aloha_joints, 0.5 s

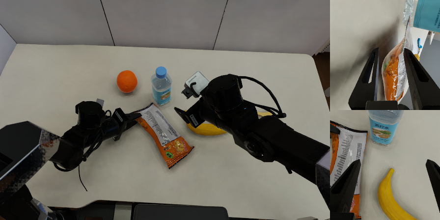R joints 38 103 -69 4 0 -7, 339 -43 142, 61 50 -61, 70 -71 12, 84. L joints -24 110 -23 -53 -23 -76, 322 117 28, 55 -66 -51, 32 -39 86, 33. Camera 56 10 665, 43 2 -90, 5 -100 0
[-0.428, 1.926, -0.406, -0.918, -0.396, -1.335, 0.34, 0.666, 1.804, -1.197, 0.074, 0.003, -0.130, 0.86]

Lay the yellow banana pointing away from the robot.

[-0.344, 1.658, -0.439, -0.600, -0.465, -1.281, 0.35, 0.545, 1.796, -1.282, 0.452, 0.117, -0.474, 0.74]
